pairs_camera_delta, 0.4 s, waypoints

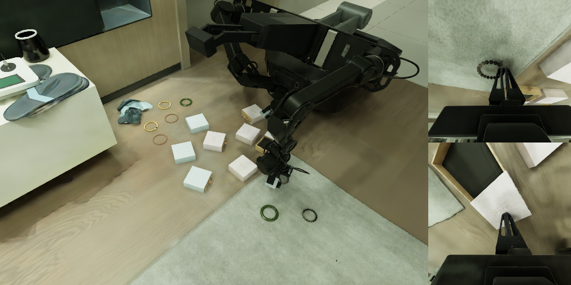R 310 -65 1296, -4 80 60, -23 -60 77, 0. L 260 138 1124, 8 58 81, -88 -34 33, 6. Camera 948, 0 -69 -73

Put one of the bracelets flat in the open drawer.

R: position x=+0 y=+0 z=+0 rotation rx=+0.0 ry=-0.1 rz=-0.1 | L: position x=-19 y=-107 z=+53 rotation rx=+0.7 ry=-15.8 rz=-16.5 grip=-6
